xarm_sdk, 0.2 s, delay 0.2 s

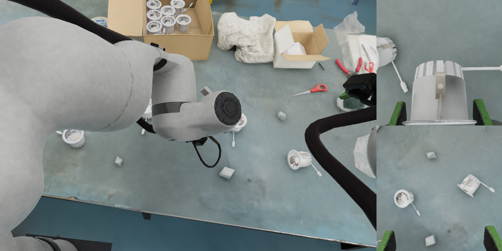R 344 -362 392, 47 -2 -88, -56 -78 -28, 86. L 409 21 100, 31 31 -90, -43 -80 -42, 66. Camera 4 0 848, 49 -1 -87, 9 -99 7
right.set_servo_cartesian([344.3, -362.0, 392.3, -162.2, -22.4, -42.7])
right.set_gripper_position(850)
left.set_servo_cartesian([409.0, 21.0, 99.5, -154.9, -6.7, -31.4])
left.set_gripper_position(651)

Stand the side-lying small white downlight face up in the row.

right.set_servo_cartesian([344.4, -362.2, 392.6, -162.1, -22.4, -42.7])
left.set_servo_cartesian([443.3, 23.5, 95.0, -155.4, 9.5, -46.1])
left.set_gripper_position(259)
